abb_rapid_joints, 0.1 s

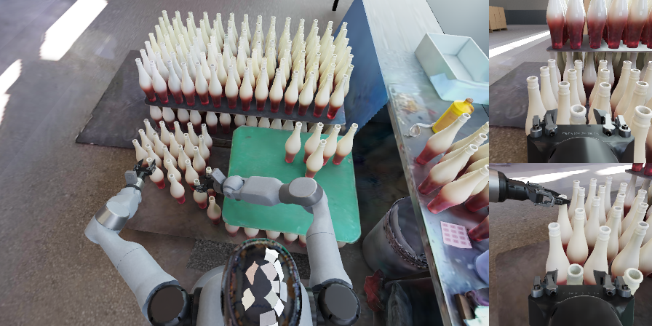R joints -165 -90 89 62 99 -5 5, 621 251 274, 44 67 -60, 84 -54 0, 60. L joints 165 45 -64 -47 -132 -28 14, 753 512 279, 94 -3 -35, -4 -100 0, 61. Camera -83 37 1473, 56 -2 -83, -1 -100 2
T_ROB_R: MoveAbsJ [-164.6,-89.6,88.8,61.7,98.7,-4.8,4.7], vmax, fine, tool0;
T_ROB_R: g_MoveTo 60.2;
T_ROB_L: MoveAbsJ [164.8,45.3,-64.1,-47.5,-131.9,-28.2,13.7], vmax, fine, tool0;
T_ROB_L: g_MoveTo 61.1;

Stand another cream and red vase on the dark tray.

T_ROB_R: MoveAbsJ [-159.2,-83.8,90.0,71.3,100.3,-6.9,7.3], vmax, fine, tool0;
T_ROB_R: g_MoveTo 61.2;
T_ROB_L: MoveAbsJ [154.6,40.5,-60.2,-59.8,-126.4,-29.2,9.6], vmax, fine, tool0;
T_ROB_L: g_MoveTo 60.9;
